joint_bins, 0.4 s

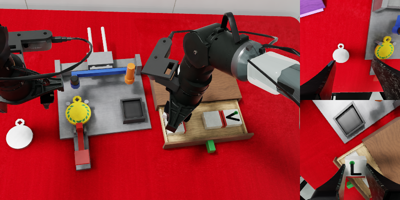R joints 25 105 -67 2 56 -39, 299 -167 82, 1 5 -100, 87 -50 -2, 40. L joints -25 102 -70 -4 58 -27, 320 145 102, 7 0 -100, 7 -100 0, 74. Camera 4 4 690, 46 -17 -87, -11 -99 13

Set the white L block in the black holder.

139 140 110 128 130 193 65 128 128 128 128 128 128 189
